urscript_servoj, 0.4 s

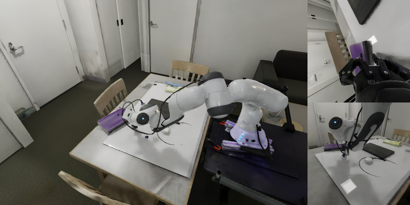R joints 56 66 -44 -89 -25 158 8, 757 181 49, 59 -49 -64, -51 39 -77, 45. Camera 221 918 884, 34 -72 -61, -91 -42 -1
servoj([0.9703, 1.1475, -0.7638, -1.5556, -0.4438, 2.7576, 0.1342])
rq_move(126)

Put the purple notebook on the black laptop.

servoj([0.9791, 1.1735, -0.7825, -1.5252, -0.4463, 2.7529, 0.1635])
rq_move(127)
